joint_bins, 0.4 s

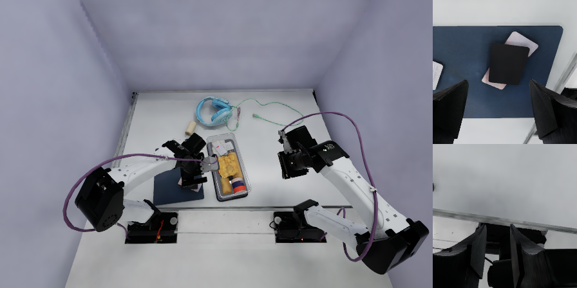R joints 22 57 54 -69 3 10, 154 -244 152, 29 6 -96, 21 -98 0, 29. L joints -40 80 50 -49 10 41, 179 148 69, 4 -25 -97, -99 -15 0, 75. Camera -114 37 846, 51 0 -86, 0 -100 0

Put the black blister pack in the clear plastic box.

128 128 128 128 128 128 74 128 122 118 128 132 145 197
